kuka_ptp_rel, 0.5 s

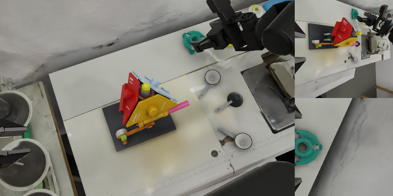R joints -27 -55 33 -96 -57 47 0, 529 -307 59, 59 26 -76, 41 -91 1, 93. L joints 47 88 58 -130 51 28 -70, 318 222 335, -6 -70 -71, -100 9 0, 34. Camera 148 47 799, 32 -14 -94, -39 -92 0

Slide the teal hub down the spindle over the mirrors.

R: PTP_REL {A1 -0.91, A2 2.65, A3 1.78, A4 3.75, A5 3.01, A6 -1.79, A7 1.38}
R: GRIP(94.4)
L: GRIP(35.4)
